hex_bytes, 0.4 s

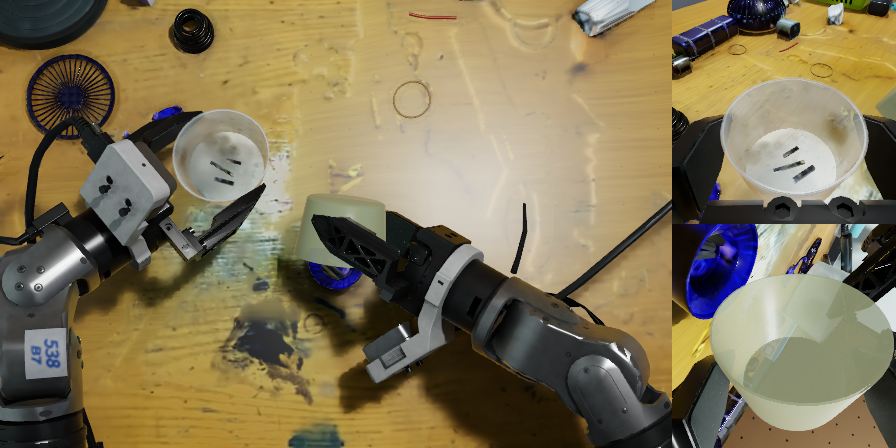R 13 641 95, -78 35 52, -50 -84 -19, 67. L -85 632 144, 73 30 62, 65 -1 -76, 72. Camera 707, 0 99 14, 100 0 0

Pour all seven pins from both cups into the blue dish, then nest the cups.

82681A7E97A677E70436980080080080080080025C
